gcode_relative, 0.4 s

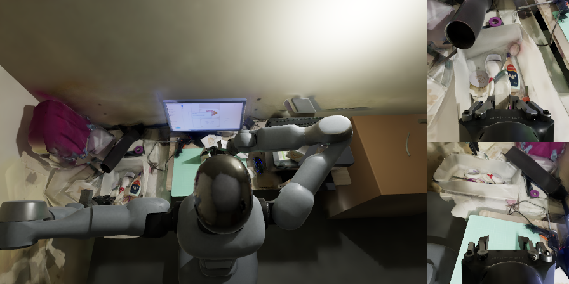R 335 68 297, 5 67 -74, 99 8 14, 55. L 196 545 198, 49 -12 -86, -22 -98 1, 26. Camera -149 26 1406, 47 -2 -88, -4 -100 0

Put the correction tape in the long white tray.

T1 G91 G1 X0.0 Y0.0 Z0.0 A0.0 B0.0 C0.0 S56.3
T2 G91 G1 X-42.7 Y19.8 Z-72.8 A0.3 B0.4 C-0.8 S10.6
